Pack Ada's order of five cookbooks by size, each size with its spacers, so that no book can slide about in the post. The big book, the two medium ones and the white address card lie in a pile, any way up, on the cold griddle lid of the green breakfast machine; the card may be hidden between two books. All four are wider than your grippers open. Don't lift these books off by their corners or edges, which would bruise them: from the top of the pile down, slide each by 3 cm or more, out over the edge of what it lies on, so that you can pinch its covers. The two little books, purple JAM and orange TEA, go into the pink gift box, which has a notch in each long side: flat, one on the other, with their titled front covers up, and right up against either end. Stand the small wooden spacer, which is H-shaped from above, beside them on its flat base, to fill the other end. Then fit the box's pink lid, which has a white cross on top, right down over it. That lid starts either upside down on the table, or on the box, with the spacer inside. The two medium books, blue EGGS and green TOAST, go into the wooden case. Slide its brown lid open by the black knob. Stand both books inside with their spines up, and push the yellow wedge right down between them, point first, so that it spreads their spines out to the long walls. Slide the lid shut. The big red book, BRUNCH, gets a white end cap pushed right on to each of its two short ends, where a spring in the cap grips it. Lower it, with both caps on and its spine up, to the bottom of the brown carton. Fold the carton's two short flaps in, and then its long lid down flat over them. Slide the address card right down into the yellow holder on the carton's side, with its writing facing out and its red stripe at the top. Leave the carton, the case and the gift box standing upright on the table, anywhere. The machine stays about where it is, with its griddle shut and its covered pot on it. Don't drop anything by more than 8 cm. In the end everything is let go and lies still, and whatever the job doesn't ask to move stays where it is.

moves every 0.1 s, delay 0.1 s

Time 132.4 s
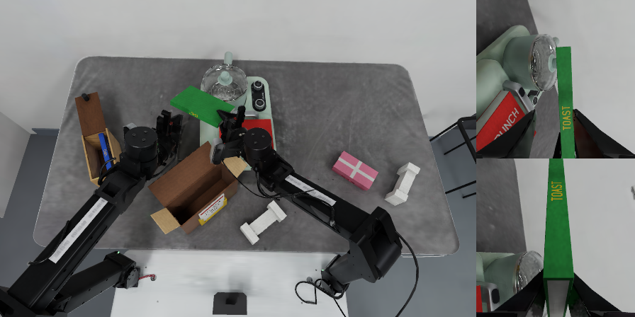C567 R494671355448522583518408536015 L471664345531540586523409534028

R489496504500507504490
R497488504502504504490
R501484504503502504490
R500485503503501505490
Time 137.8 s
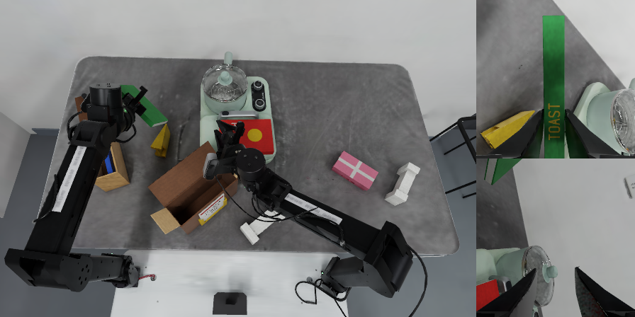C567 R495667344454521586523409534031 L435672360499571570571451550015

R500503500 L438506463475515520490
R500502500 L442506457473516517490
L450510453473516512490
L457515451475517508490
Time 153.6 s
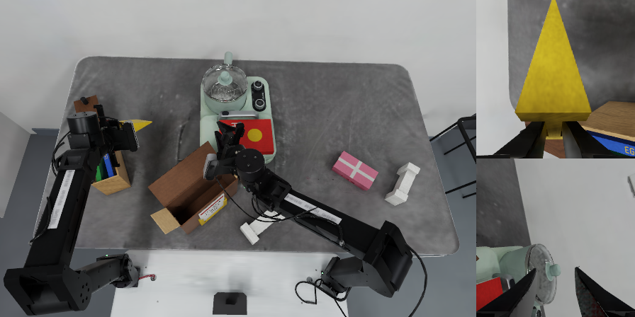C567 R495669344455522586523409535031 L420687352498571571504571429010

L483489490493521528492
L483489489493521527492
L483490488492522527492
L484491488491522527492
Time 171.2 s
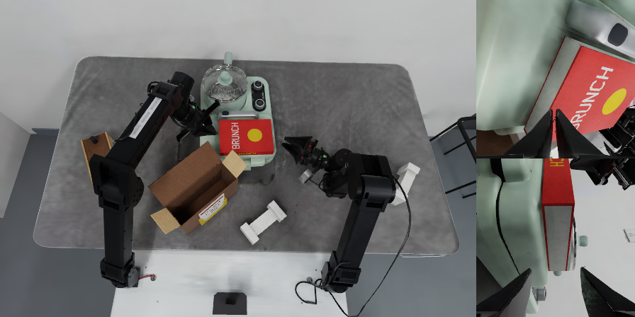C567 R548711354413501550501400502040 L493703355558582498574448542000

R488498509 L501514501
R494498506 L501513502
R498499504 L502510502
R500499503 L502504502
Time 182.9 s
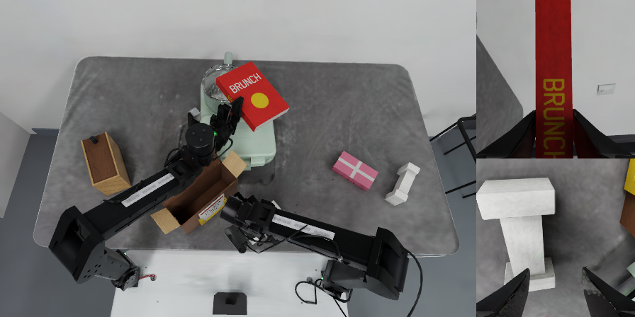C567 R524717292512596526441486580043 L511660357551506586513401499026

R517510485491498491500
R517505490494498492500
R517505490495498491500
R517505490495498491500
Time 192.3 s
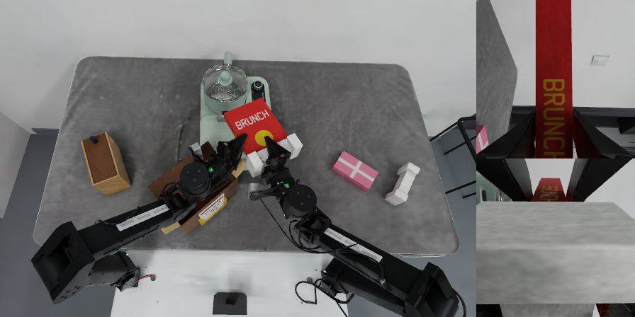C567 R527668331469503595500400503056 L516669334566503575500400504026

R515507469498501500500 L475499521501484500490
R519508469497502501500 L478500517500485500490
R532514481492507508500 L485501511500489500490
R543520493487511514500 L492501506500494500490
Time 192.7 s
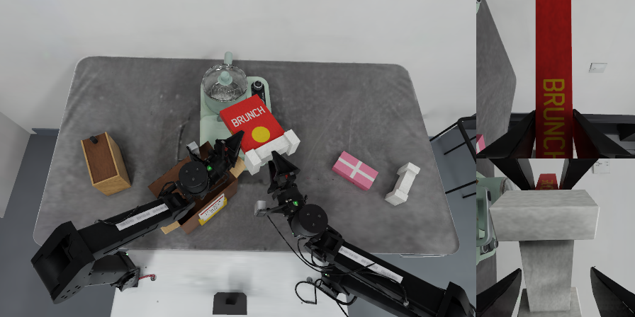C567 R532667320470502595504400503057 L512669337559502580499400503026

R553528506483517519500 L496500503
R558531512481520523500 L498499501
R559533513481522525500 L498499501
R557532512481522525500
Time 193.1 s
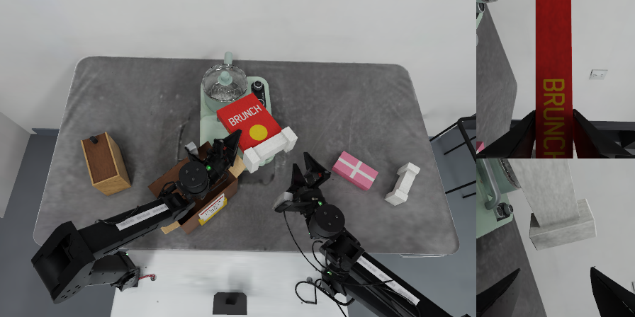C567 R553673322491513599531406515057 L510669338557502582500400503026

R555528509482523525500
R555526506483523525500
R555527502484524524500
R554527499484525524500
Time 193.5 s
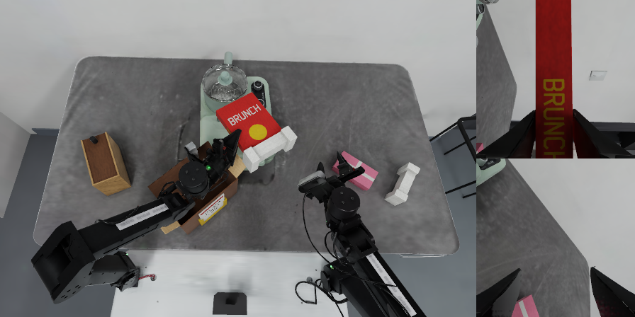C567 R576681325516532593563424515057 L510669338557502582499400503026

R552525496484526524500
R551525493485527524500
R550524488485527523500
R549524485485527523500
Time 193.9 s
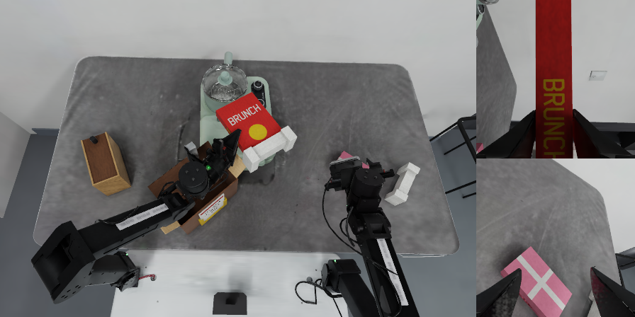C567 R598689324534555576585448500057 L510669338557502582499400503026

R548523483485527523500
R547524481485526524500
R546524478485526524500
R545524476486526525500
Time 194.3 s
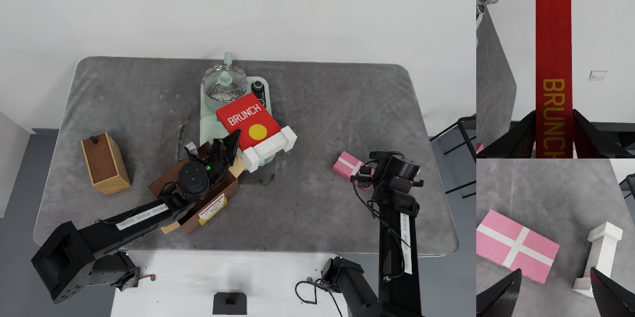C567 R619696317539577551592471473057 L510669338557502582499400503026

R543526475486523525500
R542527475486521526500
R532526479489515522500
R522525483491510518500
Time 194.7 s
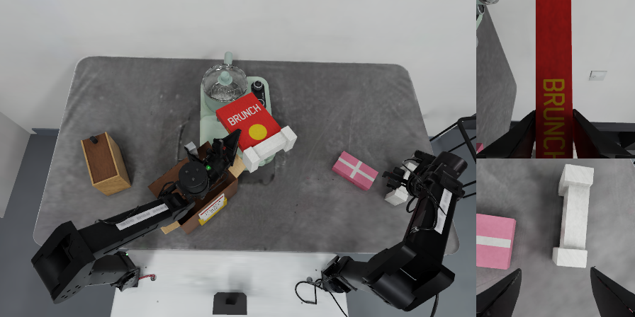C567 R638704309525593528585493448057 L510669338557502582499400503026

R507515490495504511500
R498507494498501506500
R493502497499500503500
R494502497
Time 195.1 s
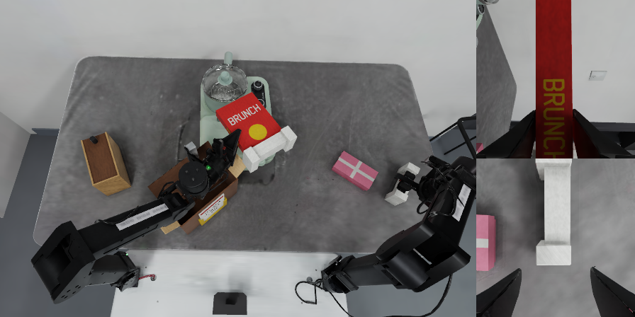C567 R643709306516596523581500442057 L510669338557502582499400503026

R495502497
R495502497
R496502497
R497501498
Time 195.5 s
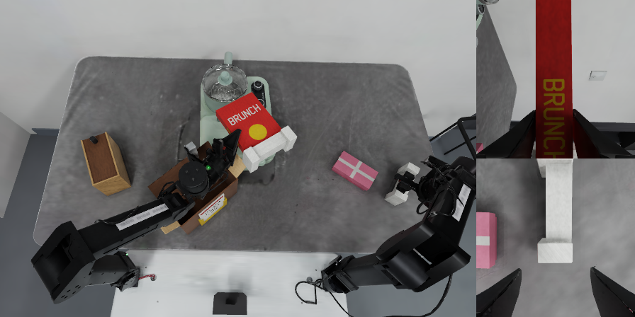C567 R642709306515596522582500442057 L510669338557502582499400503026

R498501499
R499501499
R499502499
hold
hold
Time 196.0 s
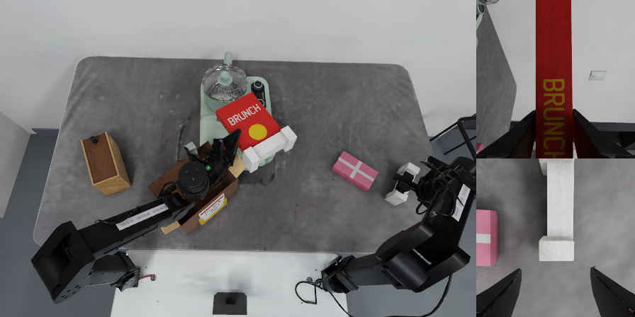C567 R642709306514597521582501442057 L510669338557502582499400503026

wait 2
R502511502500500500505
R504523505500499500505
R506530507
R507530509
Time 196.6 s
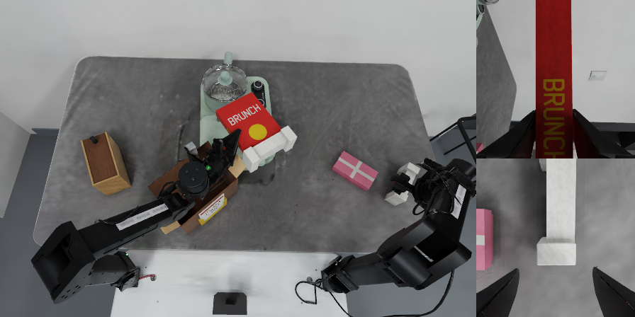C567 R642715306514597521582501442061 L510669338557502582499400503026

R506523509
R505517507
R503508504
R502503502
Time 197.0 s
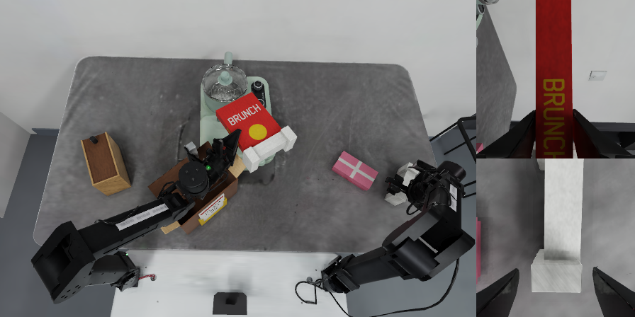C567 R644723308514597521582501443061 L510669338557502582499400503026

hold
hold
hold
R501501501500501500460 L508503497500502506490
R500501501500501500460 L515506493500504511490
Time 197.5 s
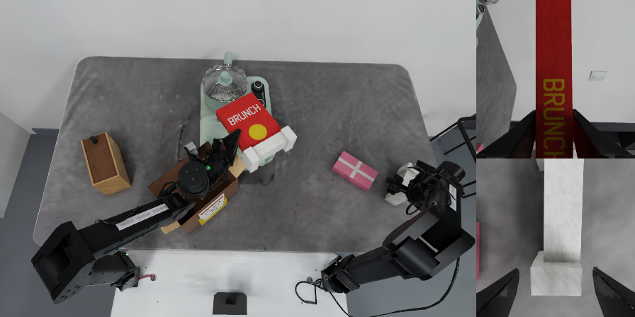C567 R644724308514597521582501443054 L510669338557502582500400503026

R500500501500501500460 L527511485500508521490
R500500500500500500461 L535515480501510528490
R501500500500500500461 L540519477502513532490
R501500500500500499461 L541520477503514534490
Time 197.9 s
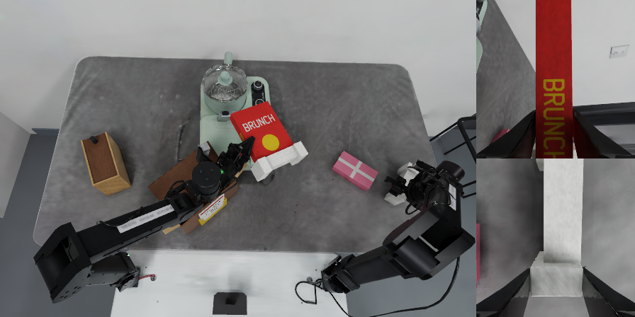C567 R644724308514597521582501443041 L521671332563514576524403499026

R500488500 L542518478504515535490
R500477500 L544516478505516535490
R496466504501502503490 L545516478506517534490
R491462508502505506490 L545517478507518534490
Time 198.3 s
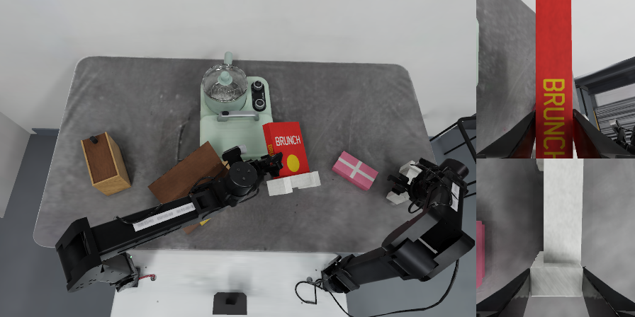C567 R644719309514597521582501442041 L538675323568535564558420483026

R477465518505512514490 L542518477507517532490
R467468527507517521490 L539519477507517530490
R458468532508520525490 L528518482506514524490
R454467532508521526490 L518517486504511520490
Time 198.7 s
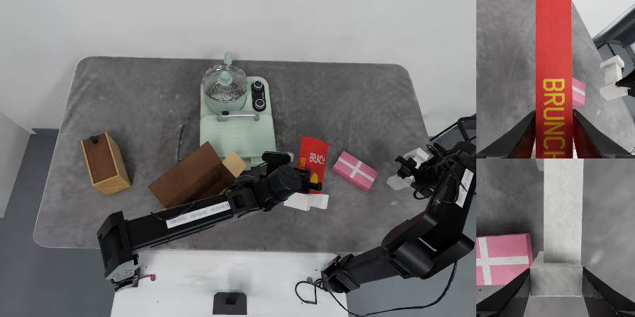C567 R637705318503596528571518432041 L556679314567553553574446461026

R450463530507521526490 L507512493502505513490
R448460529506521526490 L500508497501502507490
R444460524504520527490 L497506500501500504490
R442459520503519527490 L498505501501499503490
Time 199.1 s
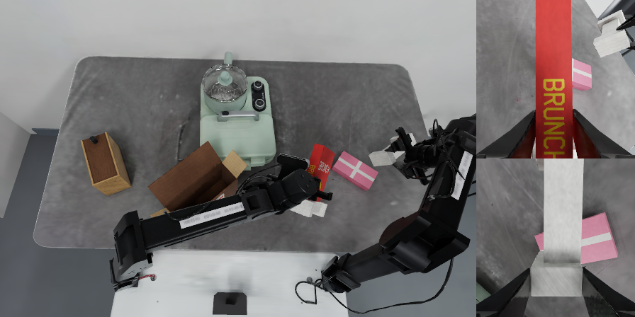C567 R620691331483590540542543420041 L559681311564559550577456454026

R441458513502517527490 L498504501
R440458509501516527490 L498504501
R438462503498514529490 L498504500
R436463499497513530490 L499503499
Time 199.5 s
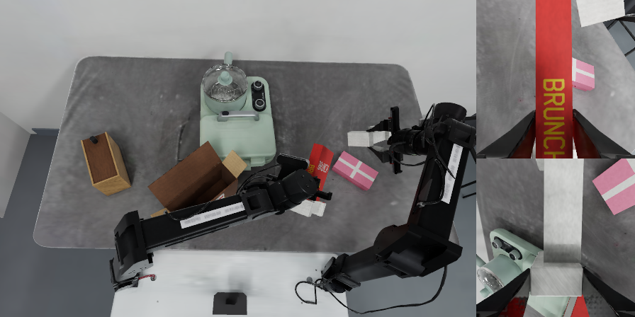C567 R598676338464580549509555417041 L559682311563559551578457454026

R439469493495511529490
R443475489493508527490
R457485489493506522490
R468490490494504518490
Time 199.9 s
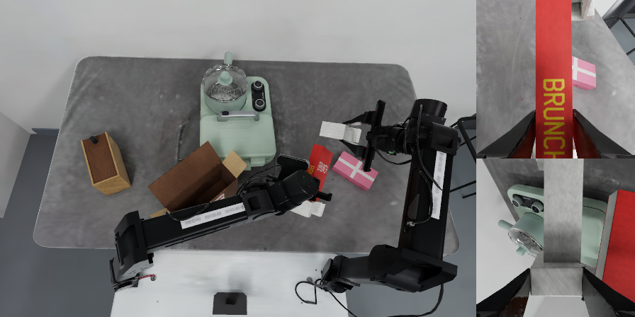C567 R576665337445567551480549415041 L559682311562560551578458454026

R484494494497503510490
R493496498499501504490
R498498499
R498499499
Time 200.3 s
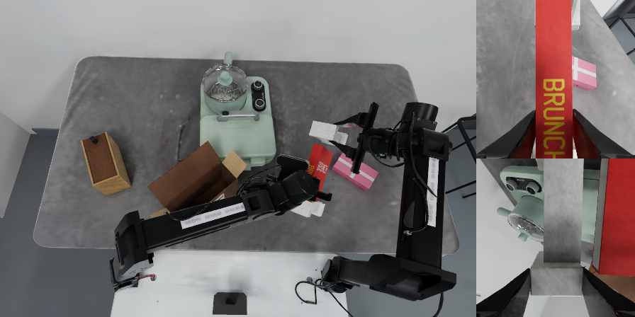C567 R570664336440562551472543414041 L558682311562560551578458454026

R499499499
R499498499
R499499499
R499499499
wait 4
R498504495
R496507490501499500490
R496507489
R497506491
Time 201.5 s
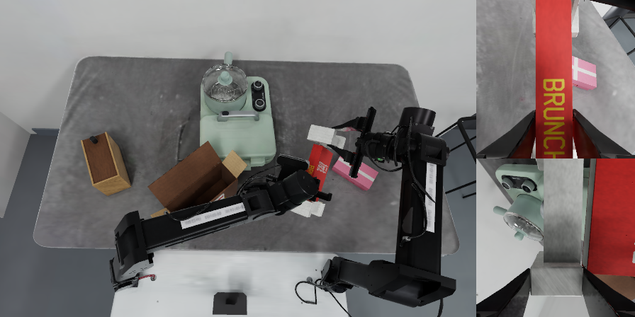C567 R569665333439561550472543414041 L558682311562560551578458454026

R499506494
R500506496500500500490
R501505495498501501490
R501505494496502502490
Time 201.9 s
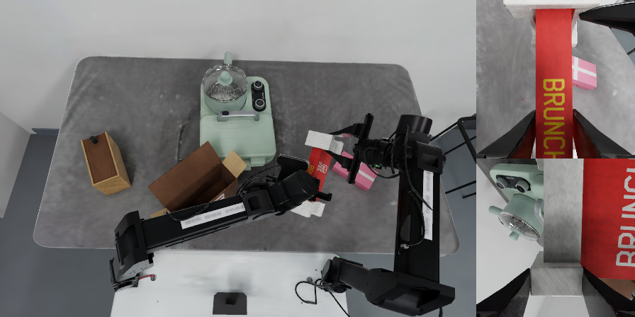C567 R568667330439561550472543414041 L558682311562560551578458454026

R499506491495503502490
R498506489494503503490
R497506488495502502490
R495506486495501502490 L500498503
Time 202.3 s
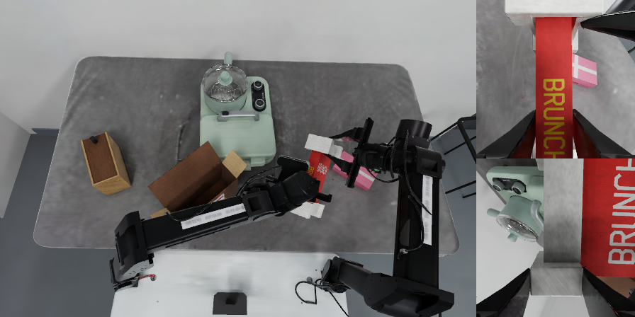C567 R567668328439561550470541414041 L558683310562560550578458454026

R495505488496501502490 L500498504
R496503492496501502490 L500497503
R496502494496500502490 L500497503
R496503494496500502490 L500498502
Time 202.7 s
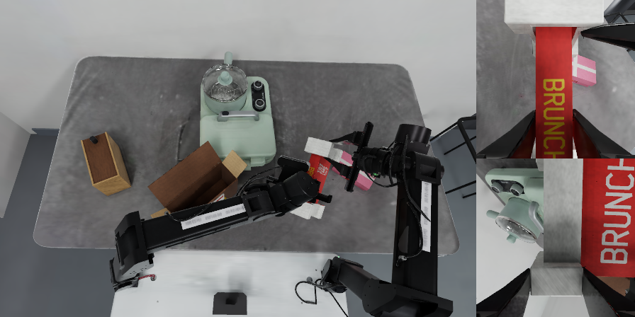C567 R567669326440561551469541414041 L559683310562561550578458453026

R496503494496500502490 L500498502
R496503495496500502490 L500498502
R497502496497500502490 L501498501
R499501498
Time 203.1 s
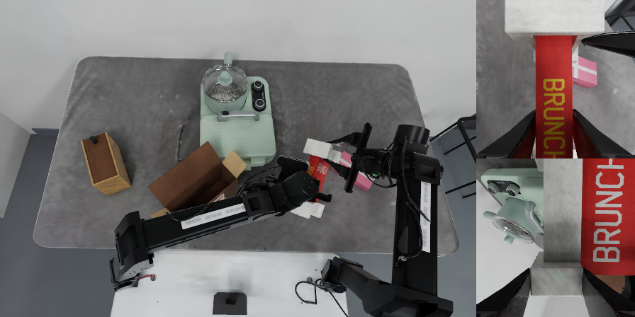C567 R566670325439562550469539413041 L558683310562560550578458454026

R499501498
R499501498
R499500498
R499500498
R499500499
hold
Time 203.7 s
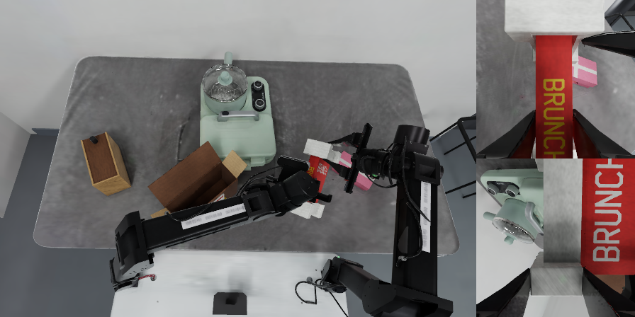C567 R567670325439562549468538413041 L559683310562560550578458454026

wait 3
R499499499499499501518
R499500499499499501518
R505494495500500500514
R515488494502501498500
R520484491502501497500 L490493496499503502490
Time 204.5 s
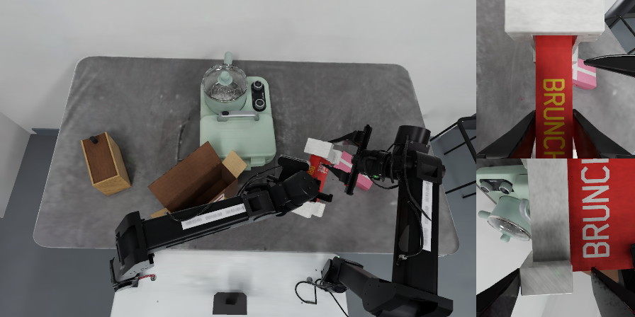C567 R566669323437561547467534412058 L559682310562560551578458454026

R520485491502500497500 L477489496499504506490
R515492496502500496500 L457481495498506511490
R511499502503500495500 L447475489497510514490
R509501506504501494500 L438476484495513517490
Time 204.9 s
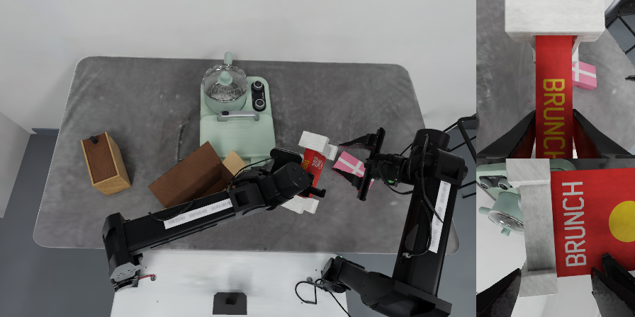C567 R570663318434560546467531411058 L550673312562561549578462450026

R509501507504501494500 L434479481494514517490
R510501507504501494500 L429487482493513518490
R509501507504501494500 L426491482492512519490
R508502506503501495500 L426494480491513518490
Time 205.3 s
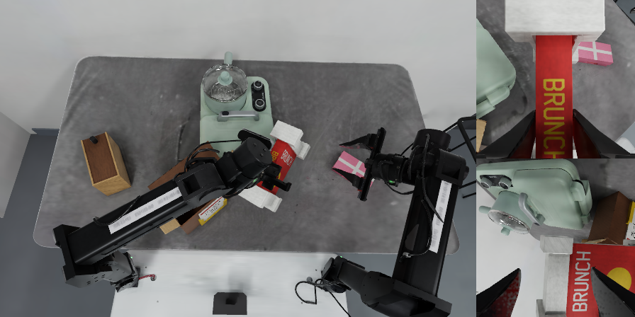C567 R570663318435560546467533411058 L525660311556571542577473442026

R505501504502501496500 L425495478491513517490
R503500502 L425498476491514516490
R502500501 L426501474490515515490
L439516476491516513490
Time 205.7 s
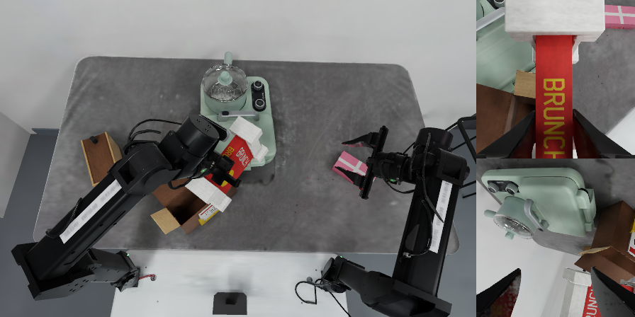C567 R572664319438562548468536412058 L497654311547582535575485435026

L452529479492516511490
L475539483492513506490
L492540485493509503490
L503525485494507499490
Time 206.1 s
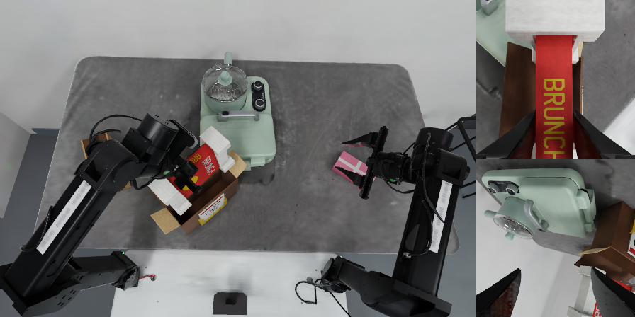C567 R572664319438562548468536412058 L480661310539587529569493428026

L504510486494505498490
L503504485494504498490
L502506484493503499490
L501506484493503499490
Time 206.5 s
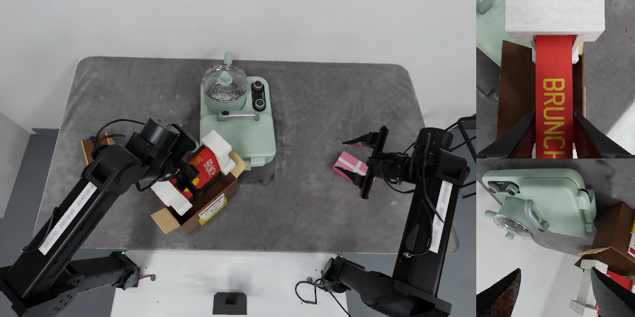C567 R572664319438562548468536412058 L480665311540587528567493426026

L501507484493503500490
L501506486494503500490
L500504491496502500490
L500502495
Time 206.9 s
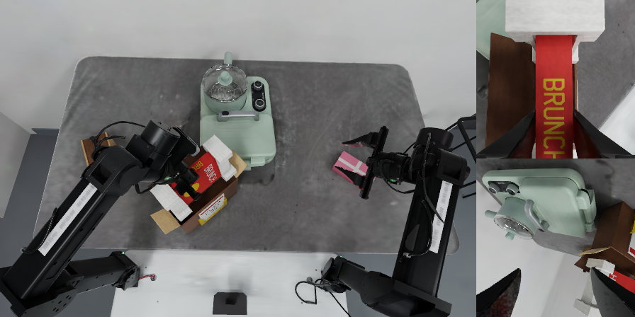C567 R572664319438562548468536412058 L481666307541588523565490425026

L500501498
hold
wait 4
L500506500
L500511500
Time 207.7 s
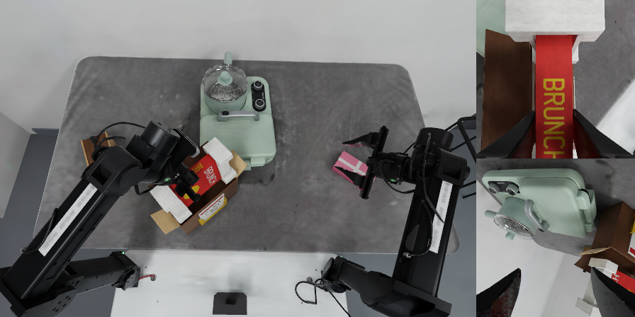C567 R572664319438562548468536412058 L481667306541588522564488424026

L500512501
L501509503
L500505502
L498502500
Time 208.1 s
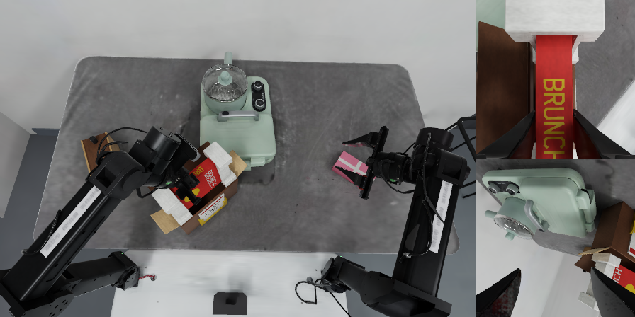C567 R572664319438562548468536412058 L480672306541588521564488424026

L497500499
L497500499
L498501499499499502490
L499502500498499503490
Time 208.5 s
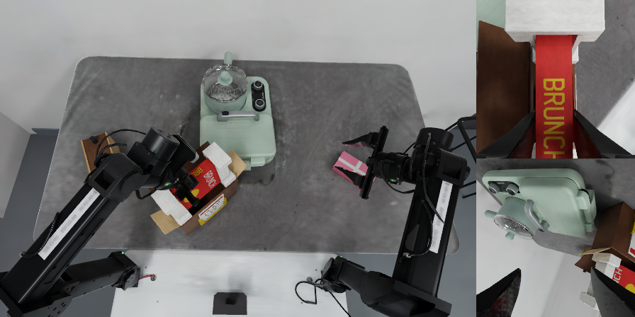C567 R572664319438562548468536412058 L480672306542588522564488424026

L499503500498499503490
L498503501498499503490
L498503501498499504490
L498504500498499504490
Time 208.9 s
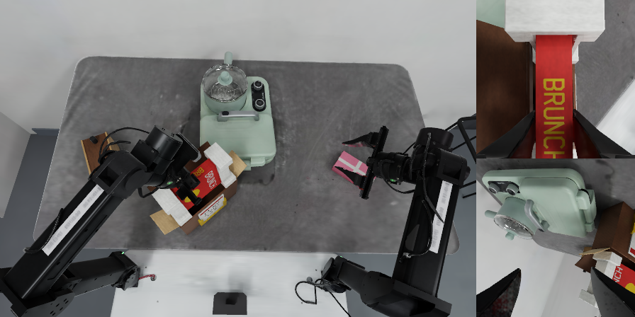C567 R572664319438562548468536412058 L481672306540589520564488424026

L497503501498499503490
L496501503
L496501504
L497501504
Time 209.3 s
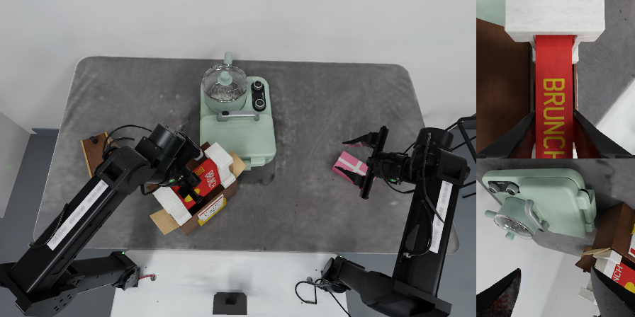C567 R572664319438562548468536412058 L481673307538590518565488425026

L498501502501500502490
L499501499503500503490
L500502498504499504490
L499503498504499504490
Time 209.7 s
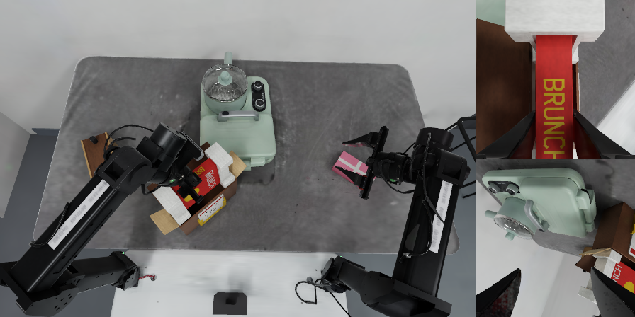C567 R572664319438562548468536412058 L481673307537591519564490424026

L498504499503498504490
L498503499503498505490
L498504498504498505490
L498504497504499505490
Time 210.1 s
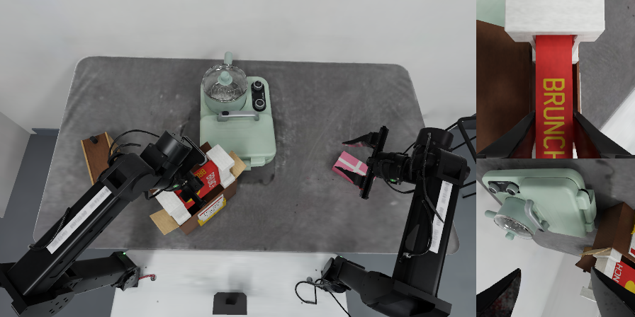C567 R572664319438562548468536412058 L481674306534591524564496423026

L497502499502499504490
L497501502501498502490
L496501502
L497501502
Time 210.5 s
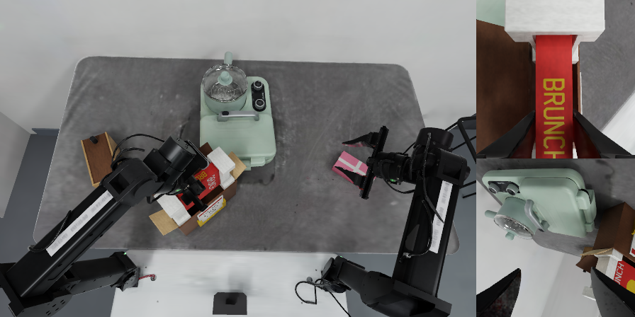C567 R572664319438562548468536412058 L482675305533591525564498423026

L497501502
L497501502
L498501501
L498501501
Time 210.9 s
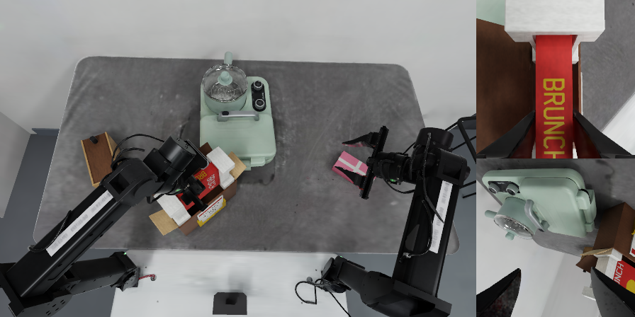C567 R572664319438562548468536412058 L481675305532591526565499424026

hold
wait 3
L501511500
L503522498501501501490
L503530499
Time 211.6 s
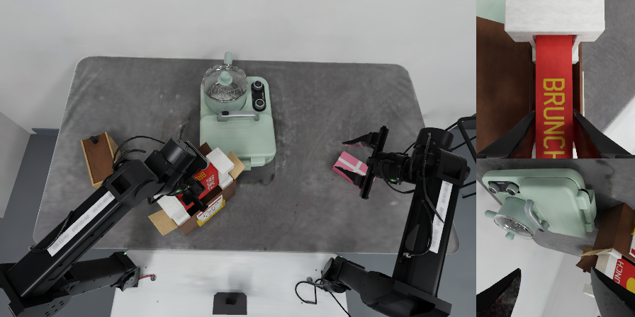C567 R572664319438562548468536412058 L481678305530592526565500424026

L504531500
L505530501
L505530502
L505530502501501497490
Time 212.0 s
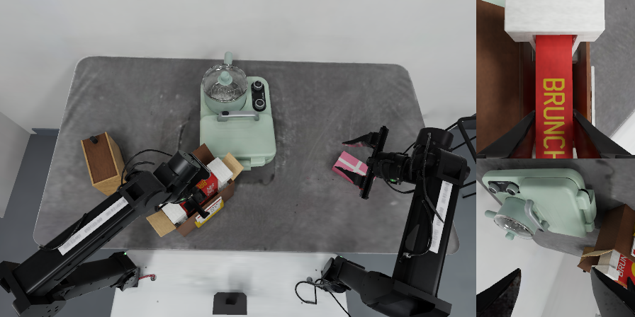C567 R572664319438562548468536412058 L480692304528592525565501424026

L506530503501501497490
L506527503501501497490
L506525503501501497490
L506519502501501497490
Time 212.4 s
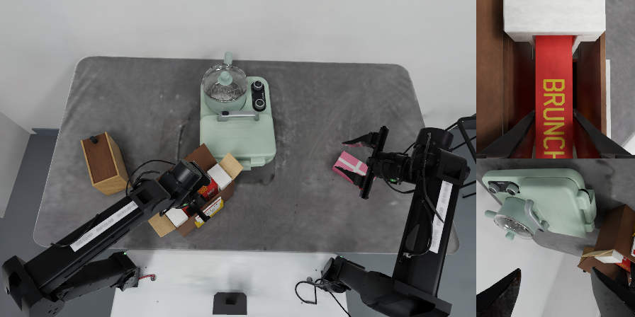C567 R572664319438562548468536412058 L480704304528592526566501425026

L507510502502501497490
L507502503502501497490
L506499502501501497490
L506499502
